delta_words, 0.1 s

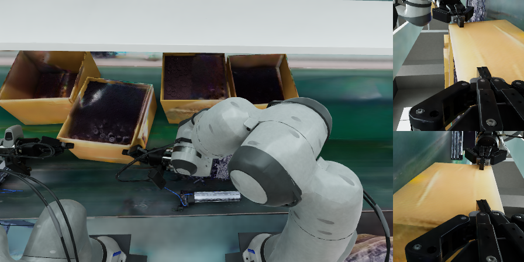R -250 807 361, -96 16 22, -16 -99 4, 0. L -469 806 385, 99 11 13, -11 99 -1, 1. Camera 942, 3 87 50, 100 -3 0

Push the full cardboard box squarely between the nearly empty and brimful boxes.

R right 1 up 11 away 18 cw 1 open 1 L right 1 up 9 away 13 ccw 1 close 1
